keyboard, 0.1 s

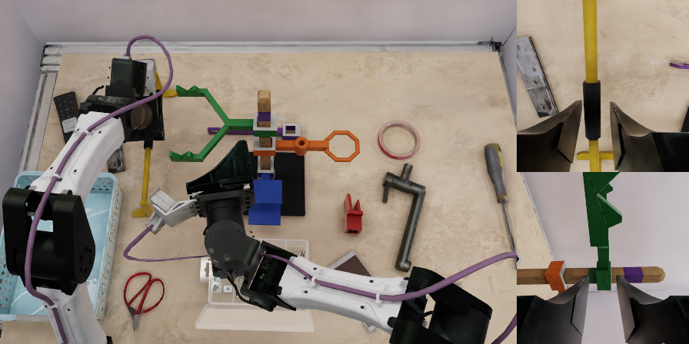R -44 708 341, -15 1 99, 1 -100 1, 35. L -248 901 488, -1 87 50, 100 0 2, 32. Camera 983, -2 92 40, 100 2 0

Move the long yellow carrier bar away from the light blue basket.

R> x1 L> r3 s1 x32
